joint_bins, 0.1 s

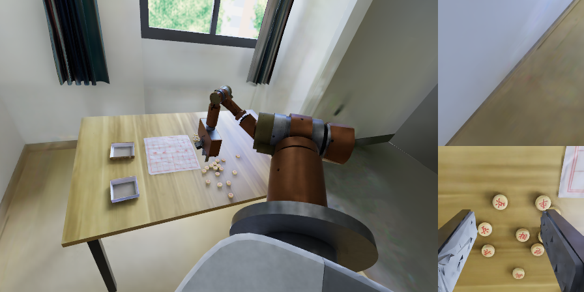R joints 96 -46 -55 -100 55 116 -47, 429 -680 168, 1 0 -100, 75 -66 1, 34. L joints 73 98 -94 -82 10 45 -17, 611 471 -72, 65 2 -76, 2 -100 -1, 84. Base. Head -62 45. Camera 140 -46 778, 28 -74 -61, -87 -47 17

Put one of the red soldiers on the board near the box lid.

122 122 124 135 122 114 121 98 128 128 128 128 128 128 128 252 128 128 128 128 128
